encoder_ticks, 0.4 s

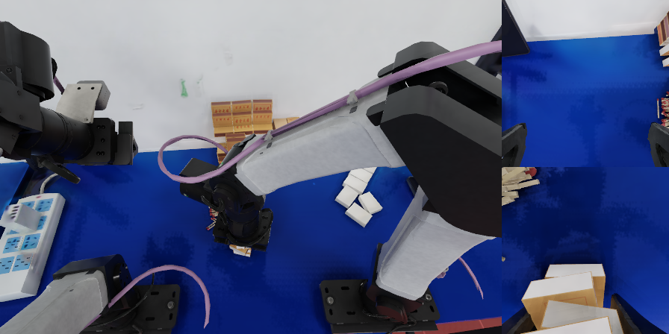R joints 63 99 52 -44 0 76, 120 11 20, -1 -2 -100, -22 -98 2, 47. L joints 9 49 51 -59 4 7, 221 250 206, 55 1 -83, 1 -100 0, 87. Camera -86 7 546, 61 -2 -79, -3 -100 1
2768,3176,2639,1549,2045,2914,47,2146,2604,2628,1378,2099,2125,87

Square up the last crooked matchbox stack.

2768,3176,2639,1549,2045,2914,33,2146,2604,2628,1378,2099,2125,88
